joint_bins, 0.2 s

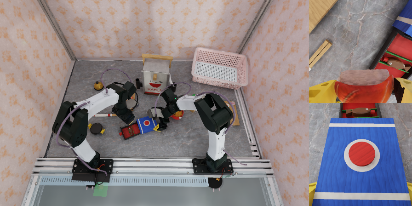R joints 34 113 60 -20 -48 -69, 240 2 27, -26 72 -64, 94 33 0, 78. L joints -27 95 66 -62 0 10, 243 160 78, -3 2 -100, -66 -75 1, 60. Camera -165 -1 939, 50 -1 -86, 0 -100 1

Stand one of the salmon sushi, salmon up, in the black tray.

128 128 128 128 128 128 189 121 115 117 126 129 148 154
